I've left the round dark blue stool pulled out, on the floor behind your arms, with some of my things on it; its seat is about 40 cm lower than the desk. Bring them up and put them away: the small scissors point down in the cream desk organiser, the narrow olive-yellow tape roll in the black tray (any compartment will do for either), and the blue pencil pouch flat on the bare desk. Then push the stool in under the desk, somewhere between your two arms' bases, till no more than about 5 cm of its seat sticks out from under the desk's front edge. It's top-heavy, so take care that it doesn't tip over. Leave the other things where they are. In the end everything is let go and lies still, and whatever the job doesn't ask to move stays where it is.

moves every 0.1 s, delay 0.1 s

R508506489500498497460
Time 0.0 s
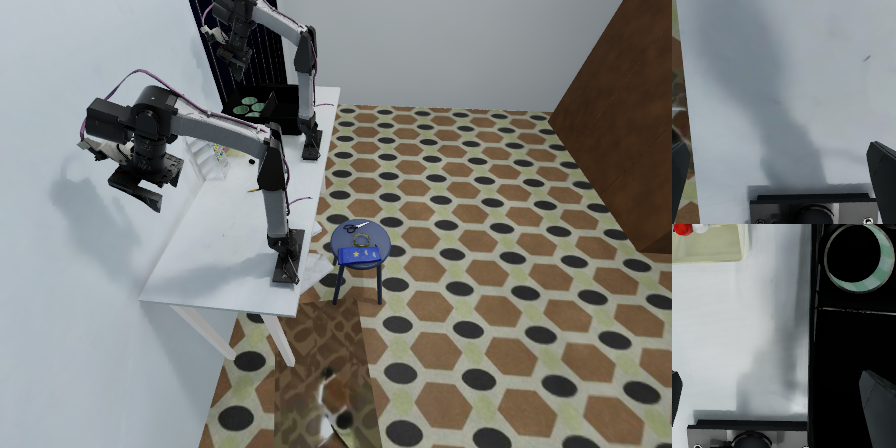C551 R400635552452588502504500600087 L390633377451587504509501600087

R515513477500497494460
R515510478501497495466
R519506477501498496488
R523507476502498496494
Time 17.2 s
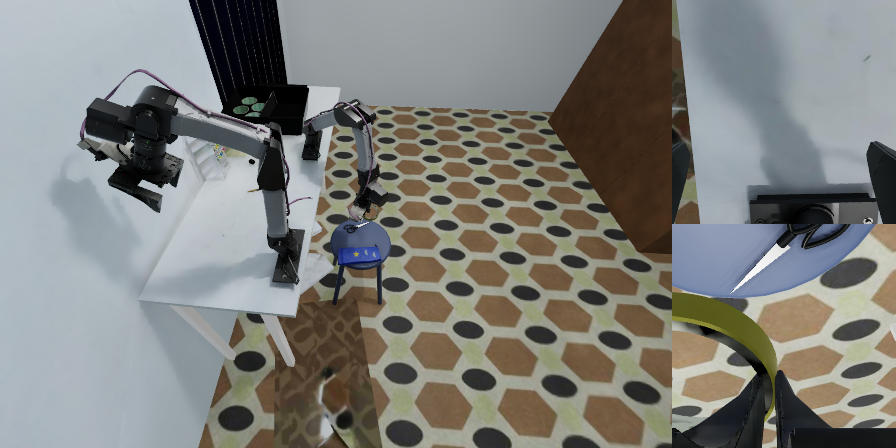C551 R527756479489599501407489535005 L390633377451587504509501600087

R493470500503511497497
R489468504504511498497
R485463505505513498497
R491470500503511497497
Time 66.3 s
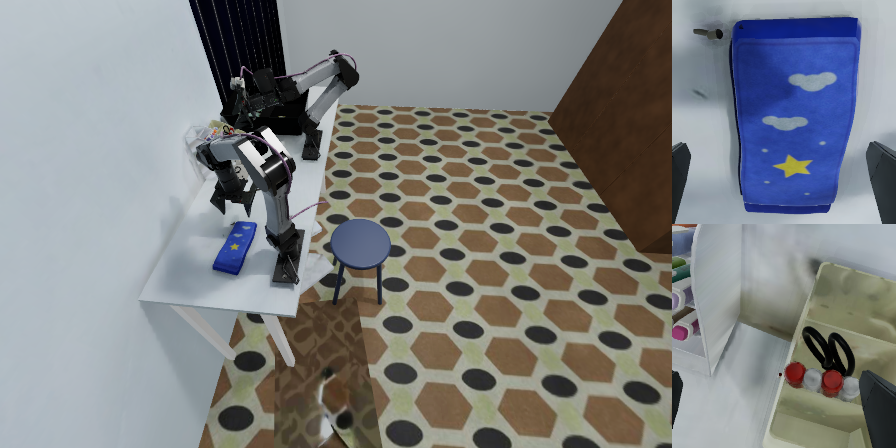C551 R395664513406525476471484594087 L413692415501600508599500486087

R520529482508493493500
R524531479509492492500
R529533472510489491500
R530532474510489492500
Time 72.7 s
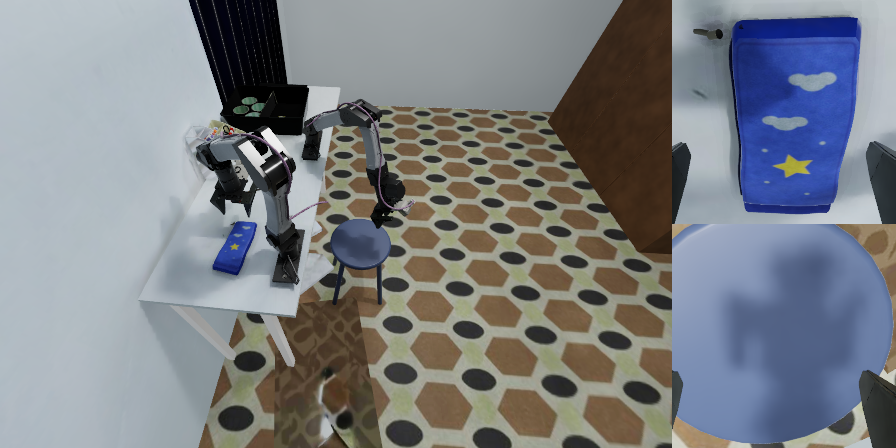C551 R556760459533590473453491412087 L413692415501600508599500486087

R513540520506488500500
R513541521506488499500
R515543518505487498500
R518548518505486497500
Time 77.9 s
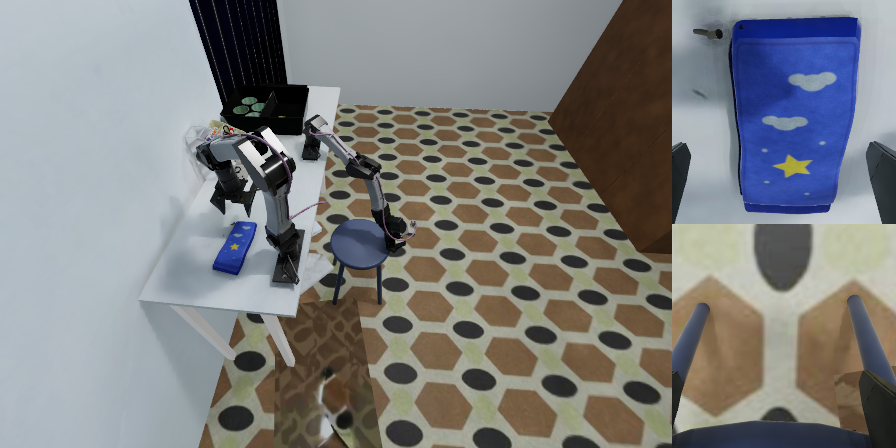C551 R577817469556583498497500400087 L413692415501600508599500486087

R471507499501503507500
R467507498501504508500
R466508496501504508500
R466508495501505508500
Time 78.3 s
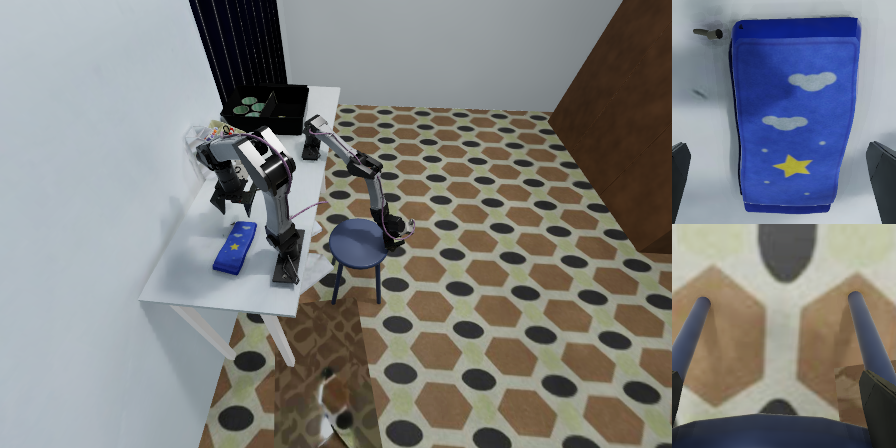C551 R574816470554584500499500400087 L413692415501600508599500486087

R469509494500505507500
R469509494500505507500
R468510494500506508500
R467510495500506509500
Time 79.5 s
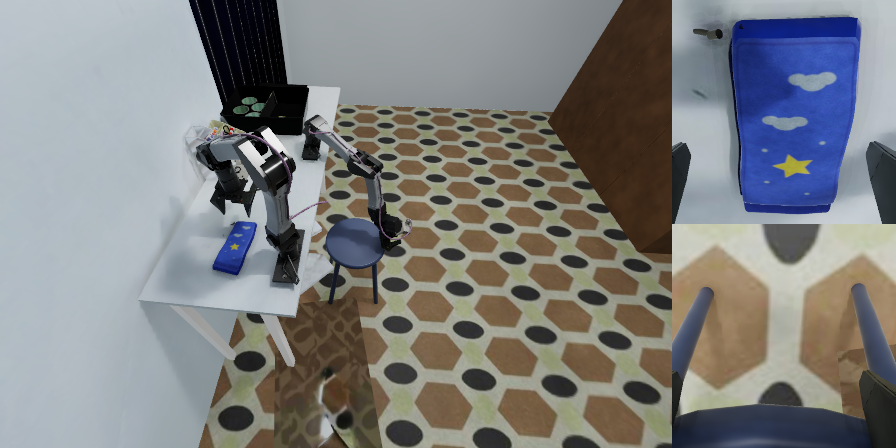C551 R569816471552585501499501400087 L413692415501600508599500486087

R473511495499505507500
R478510497499504506500
R485508499499503505500
R491507502500501503500
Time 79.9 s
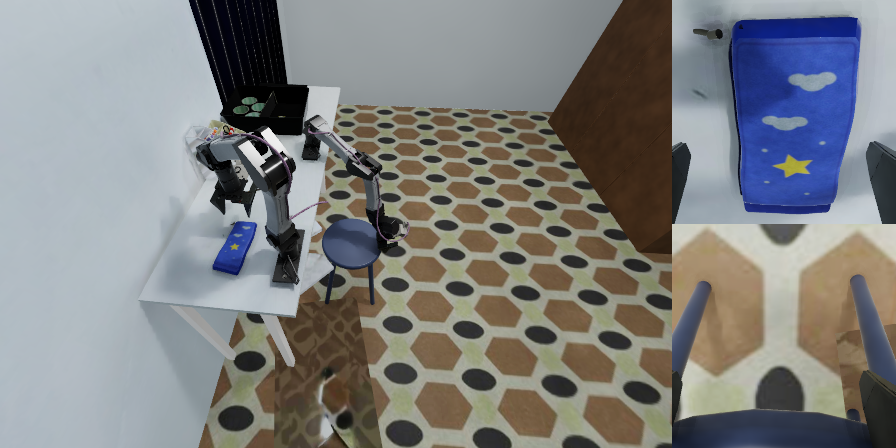C551 R564817468548588498494500400087 L413692415501600508599500486087

R496505504
R498504505
R499504505
R499504505
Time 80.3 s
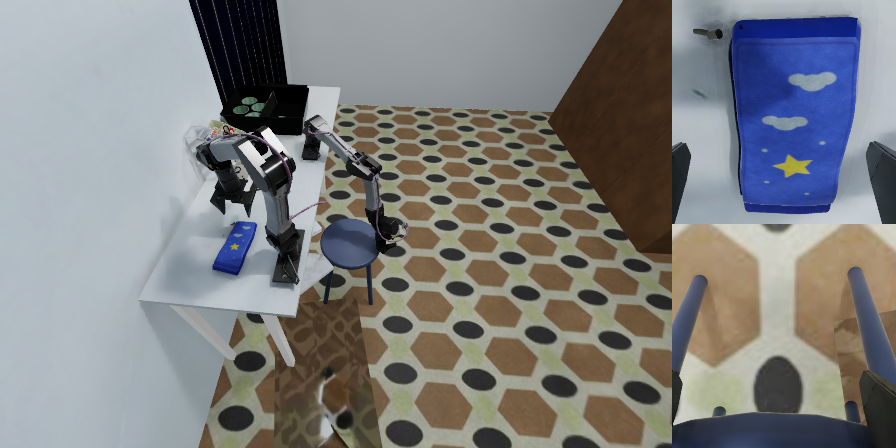C551 R563817468546589497494500400087 L413692415501600508599500486087

R499504505
R499504505
R499504505
R499504505
R499504505
R499504505
R499504505
R494504506501499501500
R490505506501499502500
R484504505501499503500
R478504505501499504500
R474503505501500505500
R475502505501499505500
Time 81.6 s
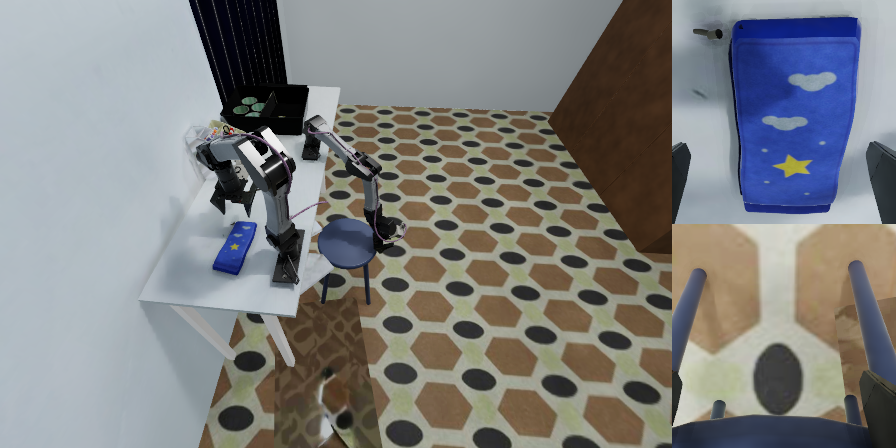C551 R557818468542591497493500400087 L413692415501600508599500486087

R475501504501499505500
R478499503501498504500
R480497501501499504500
R481495501501499503500
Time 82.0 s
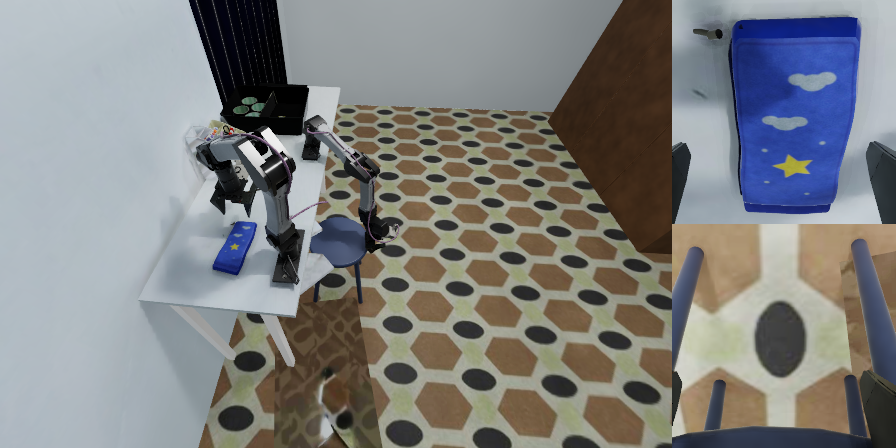C551 R545820470534594498493500400087 L413692415501600508599500486087

R482494499500499503500
R483493498500499503500
R487492495499499502500
R488491493499499501500
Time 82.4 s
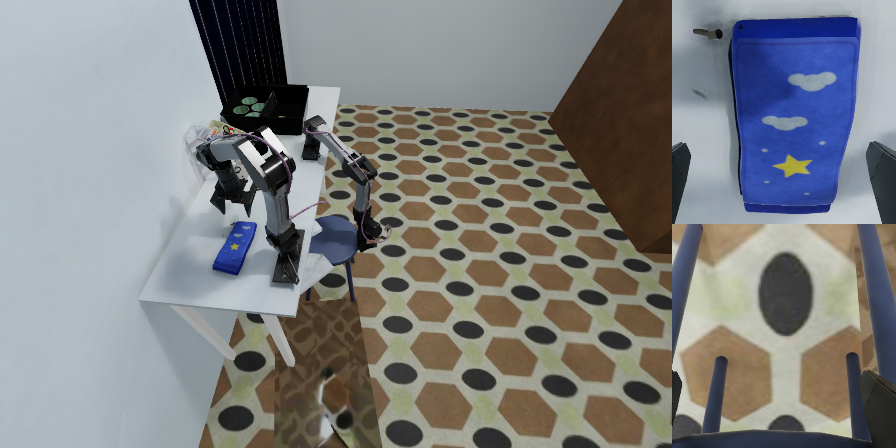C551 R532822473524597499493501400087 L413692415501600508599500486087

R489490491499498501500
R490490489499498501500
R490490489498498501500
R490490488498498501500
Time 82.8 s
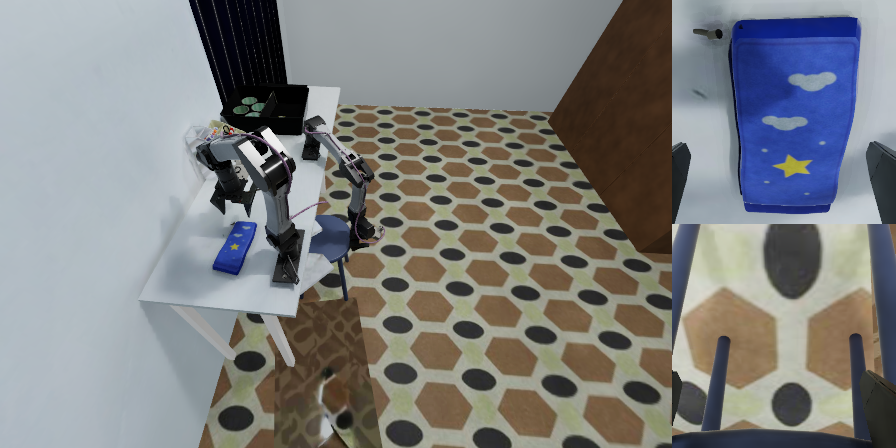C551 R522822475517599501493503400087 L413692415501600508599500486087

R491490486497498501500
R492490484496498501500
R492490483496498501500
R491490482496497501500
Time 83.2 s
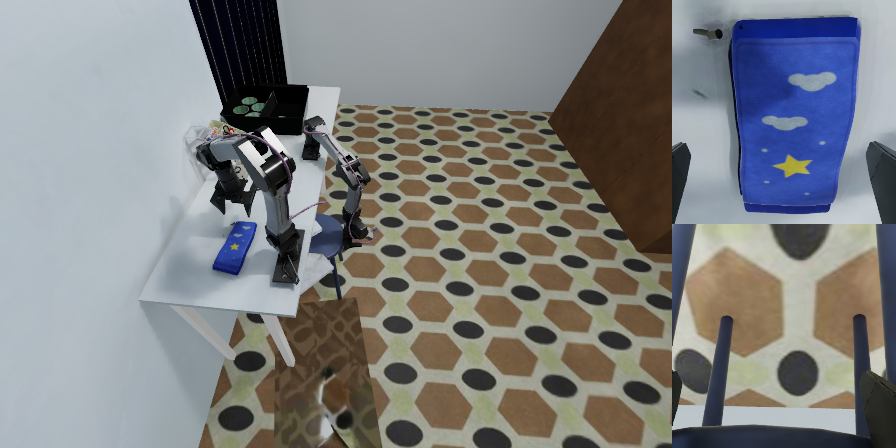C551 R512822477510599503492504400087 L413692415501600508599500486087

R490490481496497501500
R489491480496497502500
R489491480495497502500
R489492479495497502500
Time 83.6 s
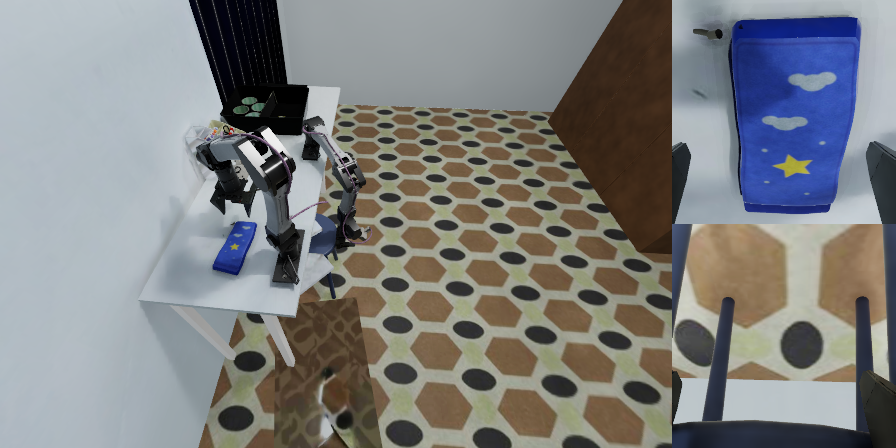C551 R502822478503600504491504401087 L413692415501600508599500486087

R488493479495496502500
R488493478495496503500
R489494479495496503500
R489495480495496504500
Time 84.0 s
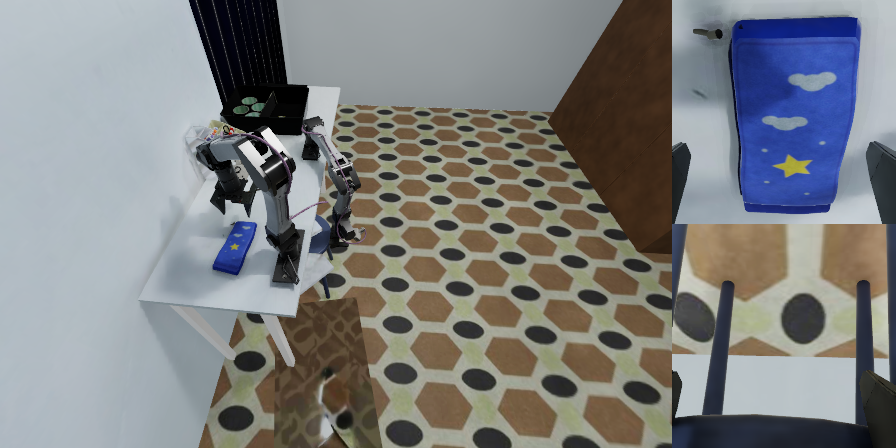C551 R493822478497600505490504401087 L413692415501600508599500486087

R488496480495496504500
R488497481495496505500
R494498482496495503500
R501498483496495501500
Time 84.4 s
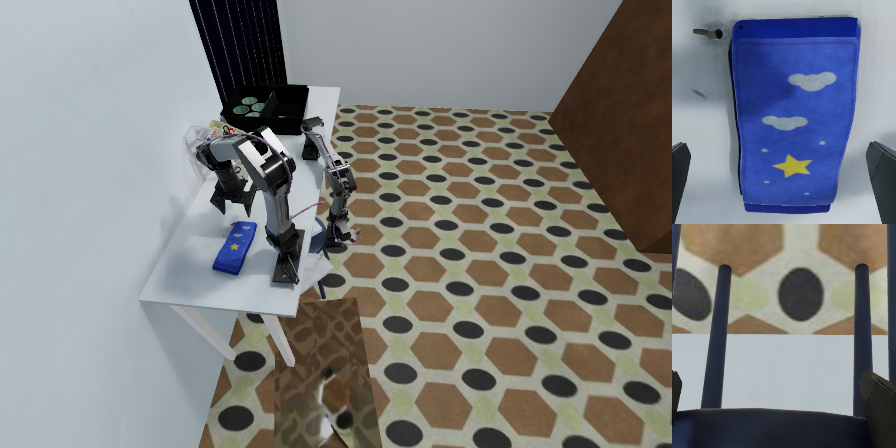C551 R487821478491599504490504401087 L413692415501600508599500486087

R507498482496495499500
R510498481495496498500
R520494480495496498500
R528490479495496498500
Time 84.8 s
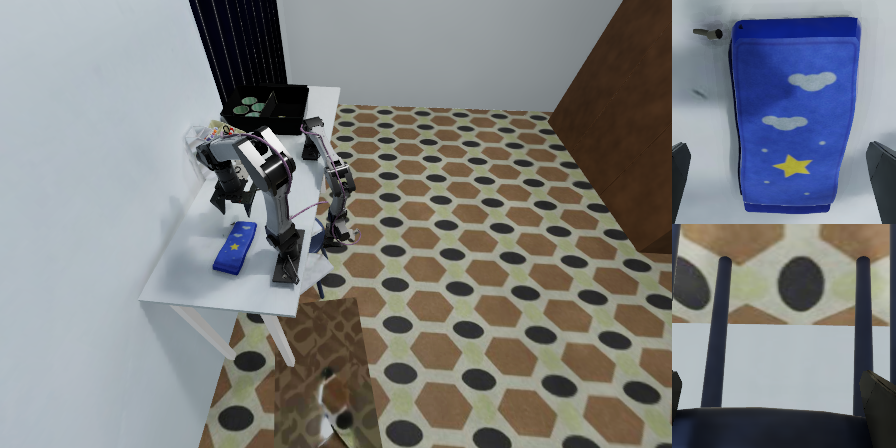C551 R486821478490599505491504401087 L413692415501600508599500486087

R536472479495497498500
R544455476495498496500
R550437470494500494500
R546452466492502492500
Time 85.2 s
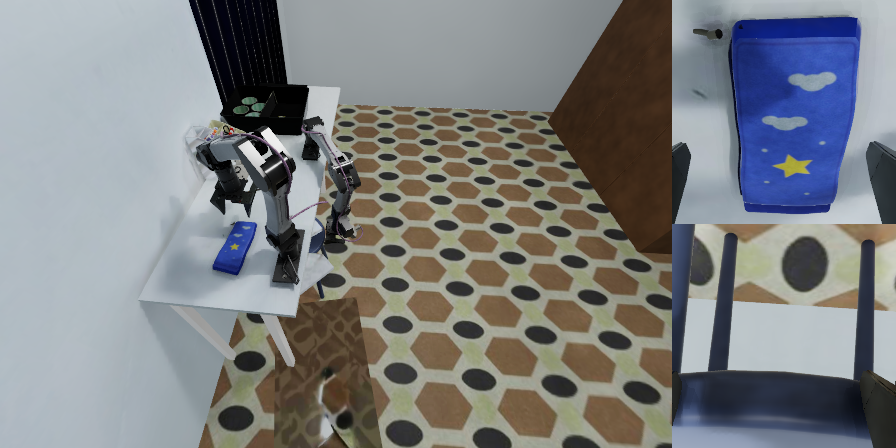C551 R487811482482598509495508400087 L413692415501600508599500486087

R550449465491501490500
R544465471493501489500
R541475474494500489500
R538489474494500489500
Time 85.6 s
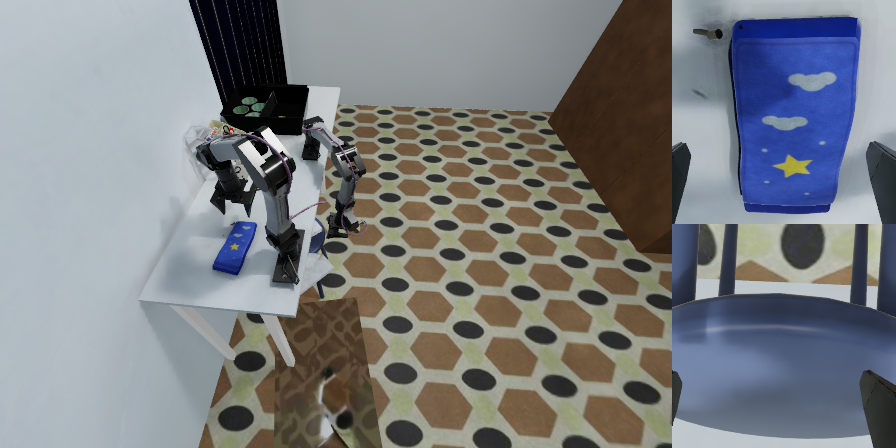C551 R491800478482598506493505400087 L413692415501600508599500486087

R536491477495500489500
R536491477495499489500
R536491476494499489500
R533492478495499490500
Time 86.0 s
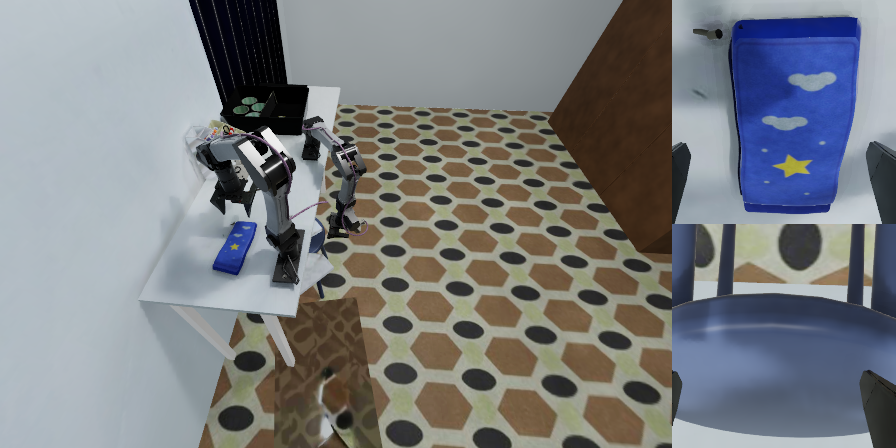C551 R493799477483598505494503400087 L413692415501600508599500486087

R525495484497500492500
R516499490498500494500
R508501495499500497500
R504500498
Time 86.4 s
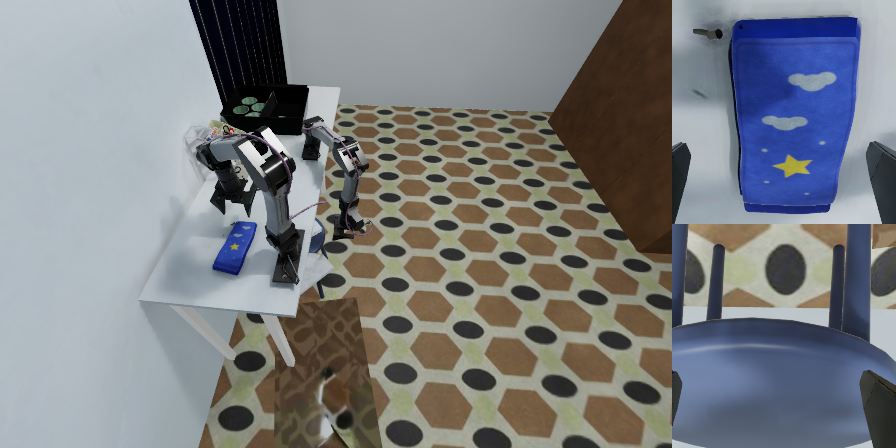C551 R499798474489599502494502400087 L413692415501600508599500486087

R502500498
R501500498
hold
hold
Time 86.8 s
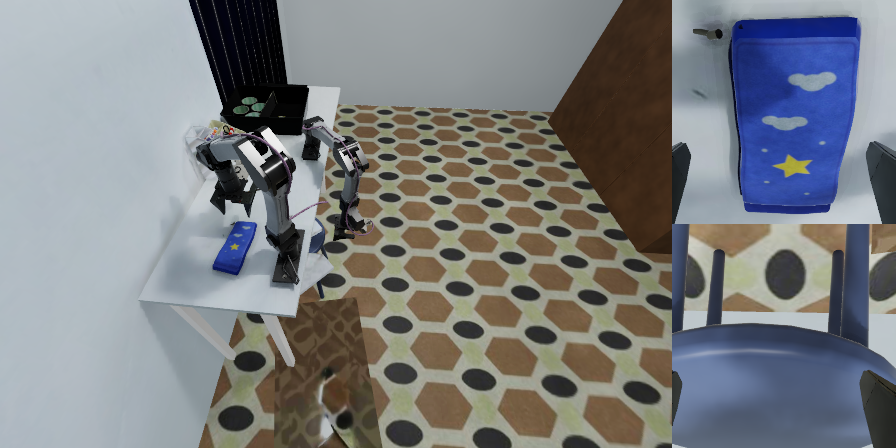C551 R500798473490599502494501400087 L413692415501600508599500486087

hold
hold
hold
hold
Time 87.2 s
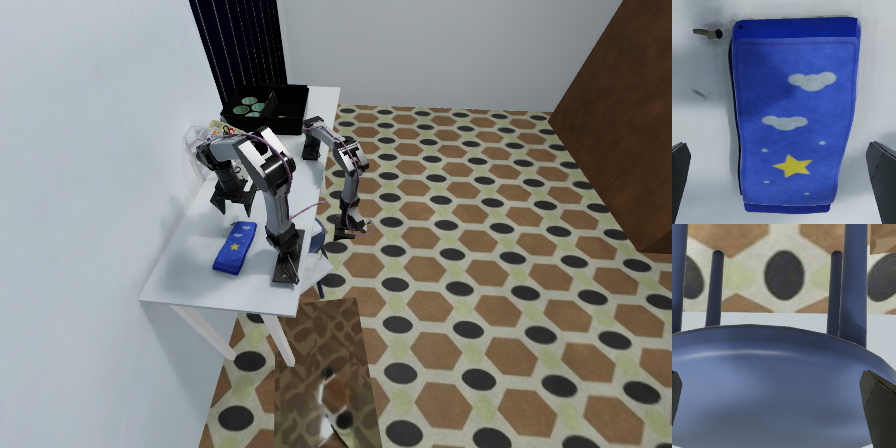C551 R500798473490599502494501400087 L413692415501600508599500486087

hold
hold
hold
hold
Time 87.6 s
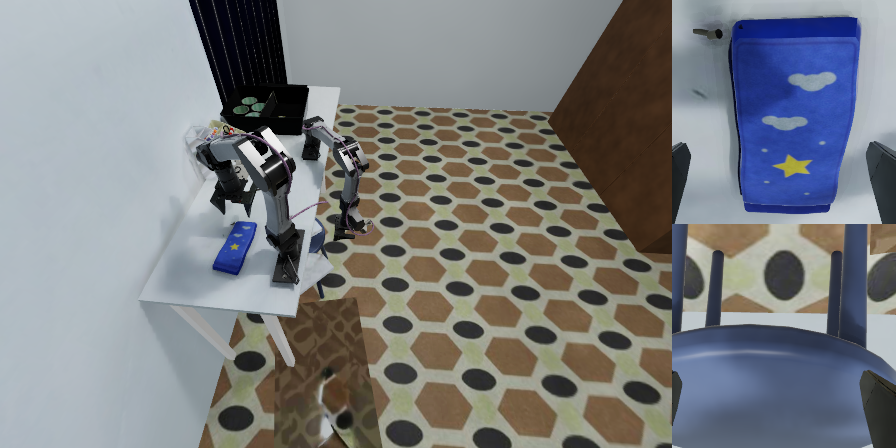C551 R500798473490599502494501400087 L413692415501600508599500486087

hold
hold
hold
hold
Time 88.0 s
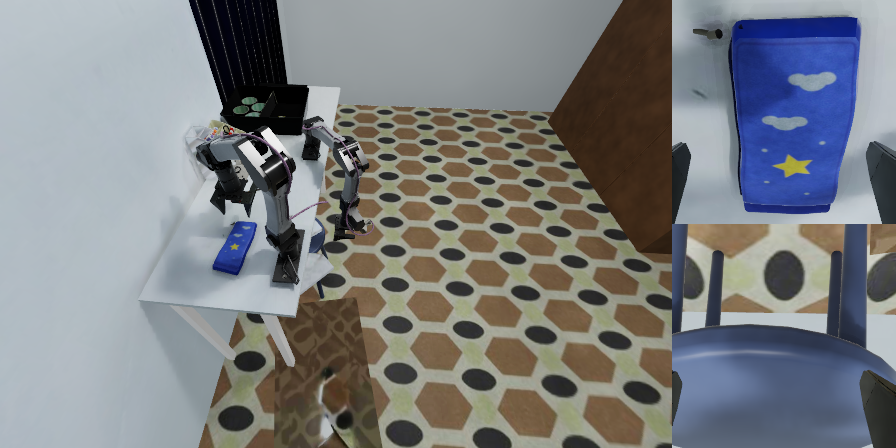C551 R500798473490599502494501400087 L413692415501600508599500486087

done
